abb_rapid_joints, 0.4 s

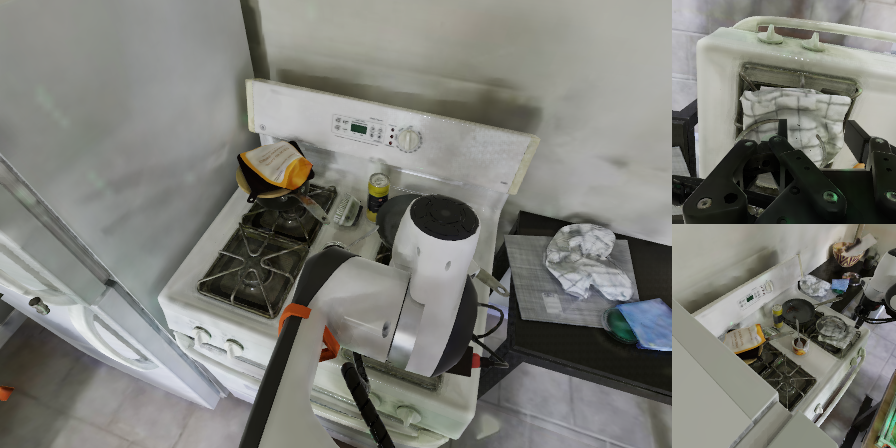R joints -1 -26 -4 -138 -3 115 -8, 424 -44 194, 6 -1 -100, -8 100 -1, 57. Camera 152 -8 816, 59 18 -79, 29 -96 0
MoveAbsJ [-0.7,-26.2,-4.4,-137.9,-3.0,115.1,-8.4], vmax, fine, tool0;
g_MoveTo 56.6;

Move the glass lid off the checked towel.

MoveAbsJ [-0.7,4.5,-6.3,-111.2,-1.2,110.6,-16.6], vmax, fine, tool0;
g_MoveTo 49.6;
